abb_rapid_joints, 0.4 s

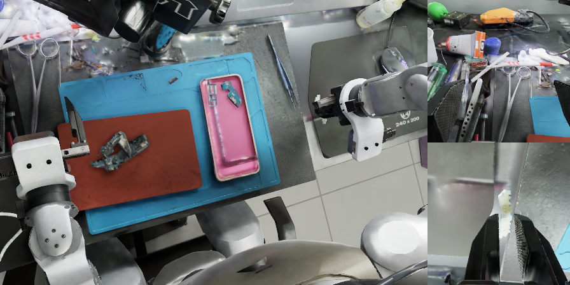R joints -51 -97 76 -8 -62 -49 17, 157 -298 44, 1 -1 -100, 4 100 -1, 12. L joints 8 7 1 -36 -4 37 -9, 294 139 92, 93 -15 -33, -15 -99 2, 82. Camera 210 140 702, -6 -33 -94, -34 -88 33
T_ROB_R: MoveAbsJ [-50.9,-96.8,76.0,-7.7,-61.7,-48.8,17.1], vmax, fine, tool0;
T_ROB_R: g_MoveTo 12.0;
T_ROB_L: MoveAbsJ [7.9,6.5,0.8,-35.7,-4.1,36.7,-8.8], vmax, fine, tool0;
T_ROB_L: g_MoveTo 82.2;

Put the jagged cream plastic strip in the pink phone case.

T_ROB_R: MoveAbsJ [-63.7,-71.8,74.9,-11.7,-49.2,-54.4,45.9], vmax, fine, tool0;
T_ROB_R: g_MoveTo 0.0;
